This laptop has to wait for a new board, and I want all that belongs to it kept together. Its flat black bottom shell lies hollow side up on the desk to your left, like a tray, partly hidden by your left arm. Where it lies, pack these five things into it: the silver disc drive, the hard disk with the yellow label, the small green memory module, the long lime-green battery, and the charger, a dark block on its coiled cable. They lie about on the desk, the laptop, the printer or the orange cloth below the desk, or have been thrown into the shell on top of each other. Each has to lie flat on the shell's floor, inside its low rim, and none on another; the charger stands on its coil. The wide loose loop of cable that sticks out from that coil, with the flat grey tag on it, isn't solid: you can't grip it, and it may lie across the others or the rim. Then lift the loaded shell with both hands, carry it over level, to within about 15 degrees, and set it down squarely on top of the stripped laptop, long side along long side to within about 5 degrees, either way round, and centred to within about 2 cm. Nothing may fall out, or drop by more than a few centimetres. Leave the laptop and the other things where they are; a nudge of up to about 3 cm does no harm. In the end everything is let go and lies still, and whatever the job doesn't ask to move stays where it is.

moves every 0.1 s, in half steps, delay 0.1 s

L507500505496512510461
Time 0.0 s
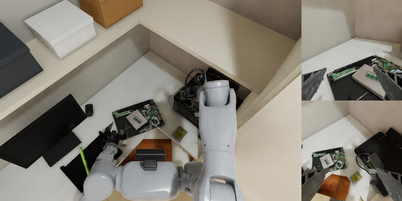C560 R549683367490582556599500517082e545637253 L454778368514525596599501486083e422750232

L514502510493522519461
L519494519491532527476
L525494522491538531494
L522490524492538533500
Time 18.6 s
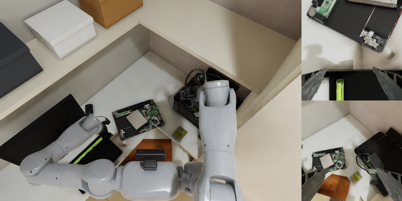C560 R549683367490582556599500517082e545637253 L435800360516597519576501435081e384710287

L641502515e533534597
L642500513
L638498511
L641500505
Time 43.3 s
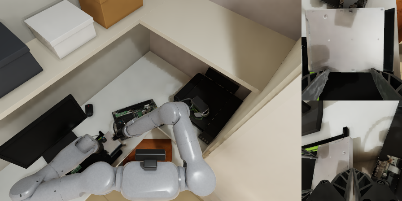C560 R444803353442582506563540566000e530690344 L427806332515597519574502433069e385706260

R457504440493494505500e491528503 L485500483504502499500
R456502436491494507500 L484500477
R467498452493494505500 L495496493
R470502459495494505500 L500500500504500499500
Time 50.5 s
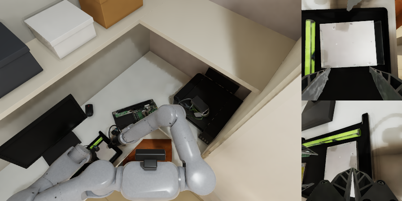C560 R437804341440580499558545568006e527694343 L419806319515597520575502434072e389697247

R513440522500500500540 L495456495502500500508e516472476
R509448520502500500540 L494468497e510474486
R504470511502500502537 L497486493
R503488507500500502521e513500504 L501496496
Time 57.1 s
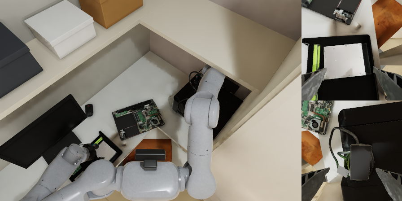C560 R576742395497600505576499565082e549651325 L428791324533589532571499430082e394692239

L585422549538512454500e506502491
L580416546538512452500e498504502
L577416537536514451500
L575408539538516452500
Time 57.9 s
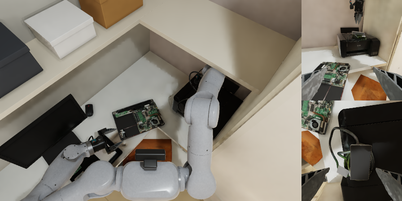C560 R576742395497600505576499565082e549652325 L462752340584519551553498415082e392700241

L527464509513508482500
L513482506508504491500
L504498503
hold
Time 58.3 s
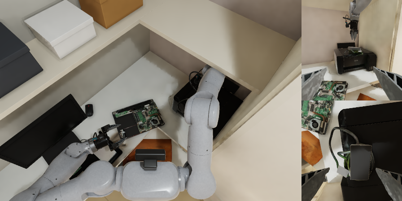C560 R576742395497600505576499565082e549652326 L467744342587504549549500413082e389701247

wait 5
R500514500 L496520501496502513500
R500526500 L494538501490504525500
R498538498 L486558502483504540500
R498544498496500499500 L482576501479506551500
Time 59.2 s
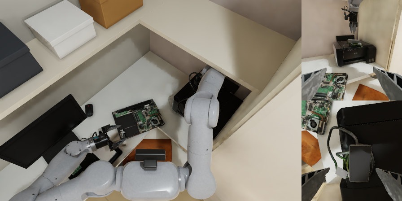C560 R577745395497600505576499565082e549653327 L466751342587519546547501412082e388701248

R508542499494500499500 L476576500479510553500
R520536503494500499500 L476576498477512555500
R528532505 L472576495479510555500e483490552
R532530505496500497500 L470574495479512555500e482494562
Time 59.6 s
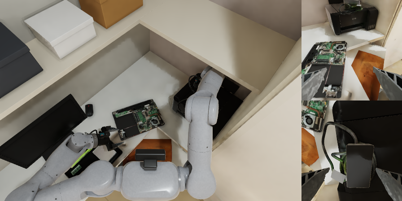C560 R579753396498600502576500565082e551657330 L459769342572560535541503409082e387700254

R522536502494502497500 L465576490475512555500
R510542502 L463570494477512553500
R502540498 L456566495477510553500
R498536500 L456560495477510551500
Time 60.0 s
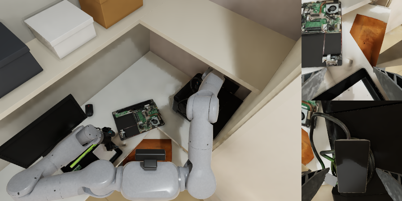C560 R583760396499600500576501564082e553661334 L449786340541589517533502406082e383702268

R498528498 L468546495484508538500
R498520498 L478532496488506526500
R498510498500500500460 L488516496491504515500
R498504500500498500460 L500506498
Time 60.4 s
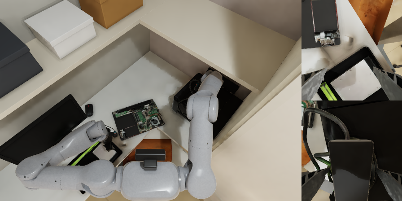C560 R583765396499600500576501564075e554663335 L442794340517598505529500404082e383706281

R498500500500500500473
R498500502500500498485
R498500502500500498487
R498498502500500500488
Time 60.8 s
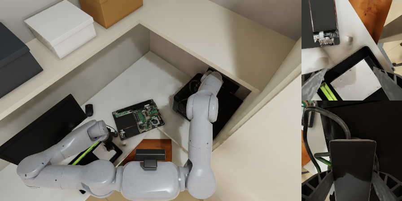C560 R583765396500600500576501564053e553663335 L442794340516599504528500404082e383707282

R498498502500500500488
R498500502
R496480499500496500490
R492462497500494500490
R461464477502480500490
R434476457502466500490
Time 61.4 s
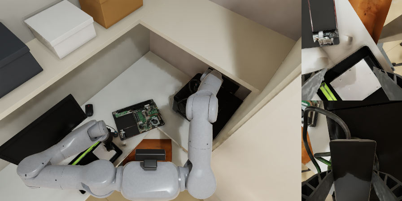C560 R581762395500600499573501568053e551660333 L442795340516599504528499404082e383707282

R410486441500460500490
R409488438500456498490
R407498436500456500490
R411506437502456500490
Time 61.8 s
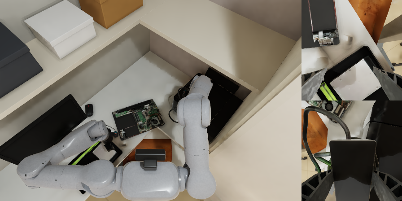C560 R563760383499600499550501587053e541652325 L442795340516599504528499404082e383707282

R433542450500456498490
R453576464500456498490e502508511
R474602475498456500490e524528540
R481610481495458503490
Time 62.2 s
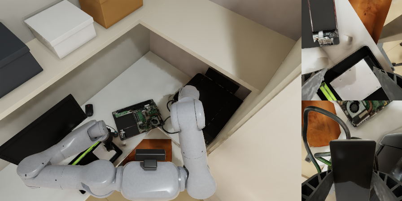C560 R551771375501600501518499598053e535652323 L442795340516599504528499404082e383707282

R494614487496460501490
R497616491498458500490
R501598492498468500490e516562549
R504580490496478499490e524552540
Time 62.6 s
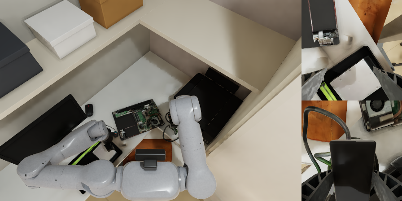C560 R549794374500600501487499599053e536663334 L442795340516599504528499404082e383707282

R500560498498492502490
R500548498
R502526500
R502508500
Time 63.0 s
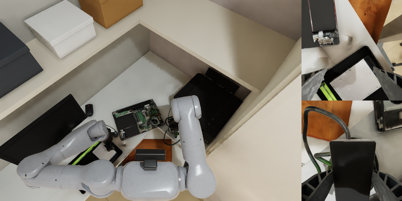C560 R549805373499600499480501598053e539672339 L442795340516599504528499404082e383707282

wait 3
R502502500
R502506500
R502510500
R502508500
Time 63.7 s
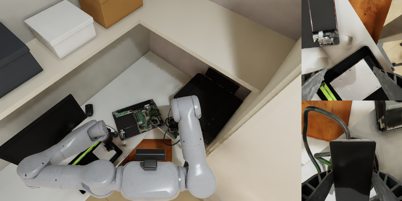C560 R549807373499600499480501598053e539673340 L442795340516599504528499404082e383707282

R502508500e517504505
R502510500e519504505
R496510499
R498508500
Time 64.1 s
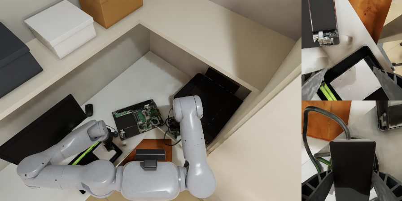C560 R549808373500600499481501598053e541674341 L442795340516599504528499404082e383707282

R500508500
R500510500
R500500500
R500500500
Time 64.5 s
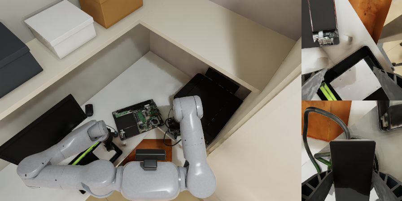C560 R549809373500600499481501598053e542675341 L442795340516599504528499404082e383707282

R500500500
hold
R500500498500500500530
R500500498500500500530
R500500498500500500520
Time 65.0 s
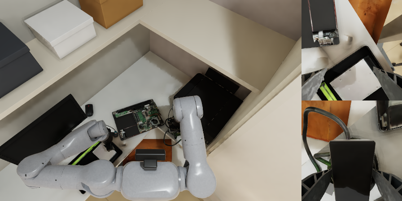C560 R549809373499600499481501598071e542675341 L442795340516599504528499404082e383707282

hold
hold
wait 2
R500476500 L523498508
R500454500 L544498513
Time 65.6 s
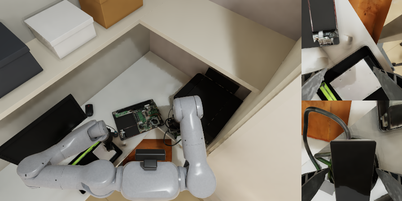C560 R549809373500600499481501598082e542673340 L443795340516599504528499404082e383707284

R504418499 L581494526503504496500
R507394493 L602492533503504496500
R524378490502498500500 L621492538503506496500
R539372484502496498500 L620490548504506501500
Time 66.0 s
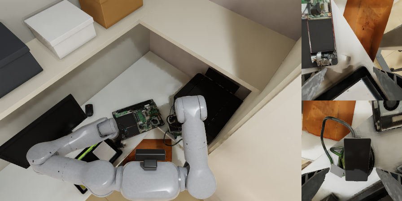C560 R551792370499600498480502598082e542661333 L460794344519598503529497404082e388709300

R578400484 L623488551504508503500
R607428487504498501500 L624492547504508501500
R616464485 L626492545504506499500
R607488491 L629494542e609492591
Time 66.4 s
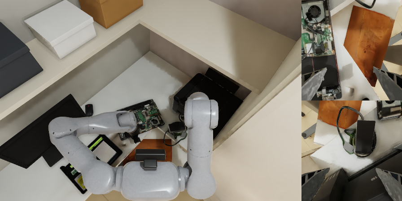C560 R568774367500600499476501597082e548650323 L486793353519598504526499403082e405702327

R578500495 L631494542502506498500e617492578
R556502495500502500500 L631492544502506498500
R527502498 L633494542503504496500
R510502500 L633498540
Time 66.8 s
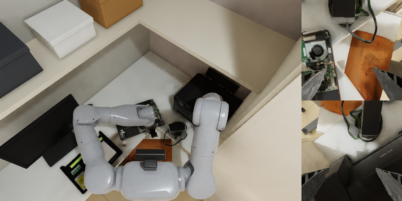C560 R582773366500600499477501597082e555650323 L512792361520598504523499403082e428702342

L632508538500504498500e631500530
L630518538501504496500e635500516
L610526536
L594532530502502498500
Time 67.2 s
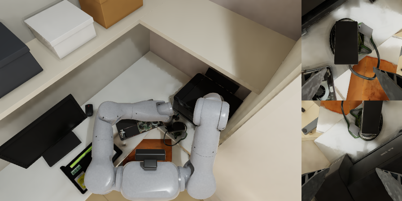C560 R583773366500600499477500597082e556650323 L538794369523597504521499402082e453704347

L570530520
L546522514e565496488
L521510508e537486494
L503500507
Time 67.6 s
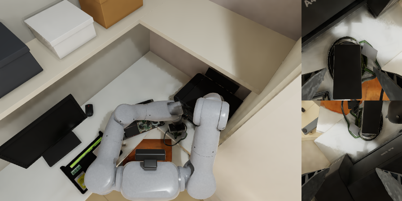C560 R583773366500600499477501597082e556650324 L551800372524597503520498402082e468706346

L499498506
L501498504
hold
hold
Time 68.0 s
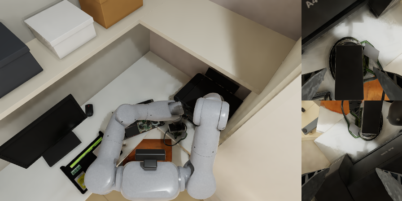C560 R583773366500600499477501597082e556650324 L551799373523597504520499402082e470705345

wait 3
L500510500
L498520502
L496534499
L496542499e515510496
L496542497e519508495
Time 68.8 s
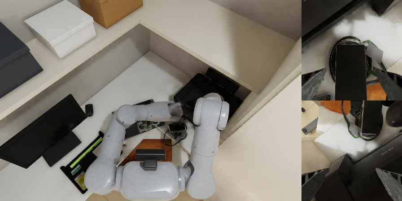C560 R583773366500600499477501597082e556650324 L551804374524597504521499402082e471707345

L496536501
L498526500
L498520498
L500510498500500500460
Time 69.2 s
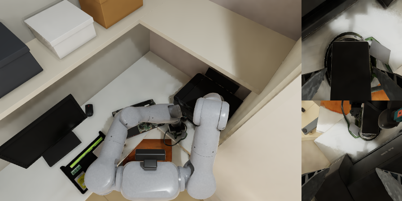C560 R583773366500600499477501597082e556650324 L550810374523597504520499402082e473709344

L500504498500500500460
L500502498500500500472
L500502500500500500484
L500502500500500500486e506490499
